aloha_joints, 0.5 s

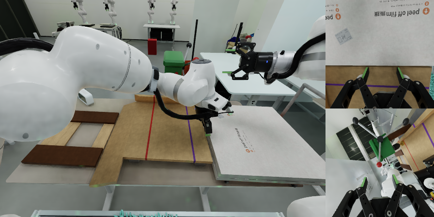R joints 3 -23 -12 -138 86 106 -1, 505 -258 381, 36 92 -14, -39 2 -92, 82. L joints -50 31 -7 -89 -6 132 43, 399 -221 83, -1 -26 -97, -100 4 0, 82. Camera -72 8 576, 79 -3 -62, -1 -100 3
[-0.872, 0.542, -0.121, -1.553, -0.106, 2.304, 0.753, 1.00, 0.049, -0.402, -0.205, -2.412, 1.504, 1.852, -0.024, 1.00]

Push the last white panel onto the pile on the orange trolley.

[-0.764, 0.199, -0.109, -1.832, -0.173, 2.214, 0.884, 1.00, 0.049, -0.402, -0.205, -2.412, 1.504, 1.852, -0.024, 1.00]
